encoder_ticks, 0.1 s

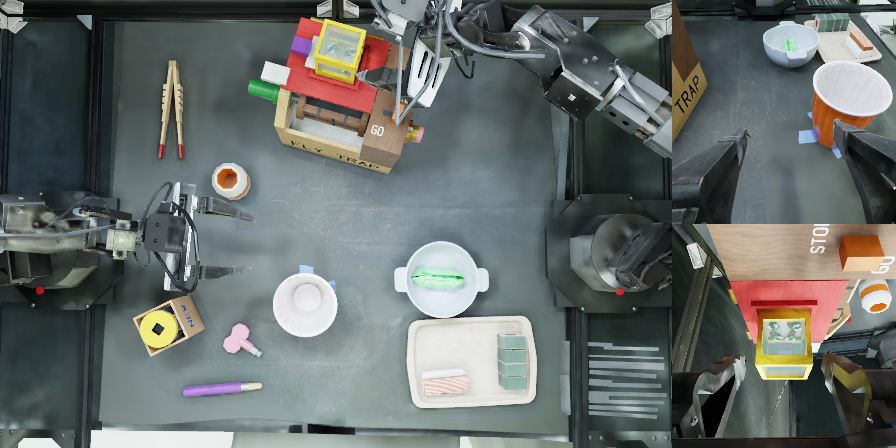R joints -40 -2 10 26 40 -36, 265 -49 246, 21 68 -70, -96 29 0, 64. L joints 11 -24 71 31 -29 -25, 9 134 146, -8 -93 -36, -100 7 5, 64. Camera -8 -1 910, 6 0 -100, 1 -100 0
1589,2030,2164,2339,2506,1644,64,2172,1778,2854,2398,1724,1766,64

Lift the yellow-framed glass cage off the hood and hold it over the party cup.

1599,2070,2151,2344,2479,1640,64,2172,1778,2854,2398,1724,1766,64
